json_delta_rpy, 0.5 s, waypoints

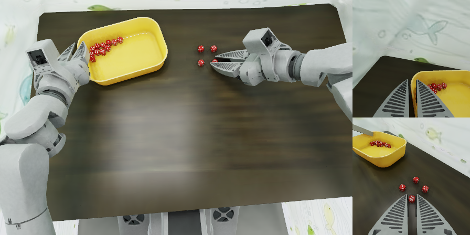R 567 -113 21, 44 55 -71, 79 -62 1, 20. L 600 292 53, 85 4 -52, 14 -98 15, 17. Camera 228 38 640, 26 -3 -97, -2 -100 3

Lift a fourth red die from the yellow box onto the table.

{"right": {"position": {"x": -7.8, "y": -8.7, "z": 37.5}, "rotation": {"roll": -0.1, "pitch": 0.0, "yaw": 0.0}, "grip": 0.29}, "left": {"position": {"x": -13.9, "y": -1.4, "z": 33.3}, "rotation": {"roll": -0.1, "pitch": 0.0, "yaw": -0.1}, "grip": 0.30}}
